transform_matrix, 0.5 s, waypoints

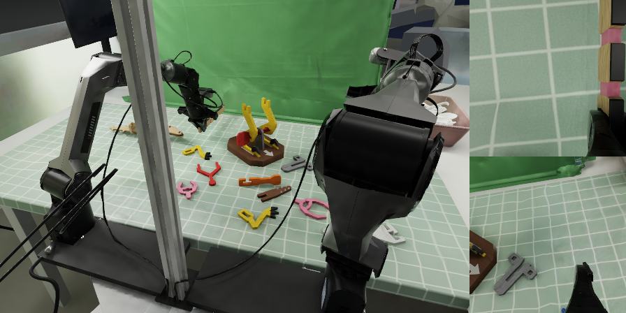R 300 -321 262, 81 5 -59, -3 -99 -14, 39. L 504 189 42, 38 -4 -92, -9 -100 1, 8. Camera -390 -207 531, 81 25 -54, 29 -96 0
right matrix: 0.589 -0.034 0.807 0.300 -0.133 -0.990 0.055 -0.321 0.797 -0.139 -0.588 0.262; gripper: 0.039
left matrix: 0.919 -0.086 0.384 0.504 -0.074 -0.996 -0.045 0.189 0.387 0.013 -0.922 0.042; gripper: 0.008

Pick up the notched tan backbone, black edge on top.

right matrix: 0.588 0.123 0.799 0.323 -0.499 -0.722 0.478 -0.166 0.636 -0.681 -0.364 0.353
left matrix: 0.701 -0.489 0.520 0.424 -0.287 -0.860 -0.422 0.056 0.653 0.146 -0.743 0.199; gripper: 0.000
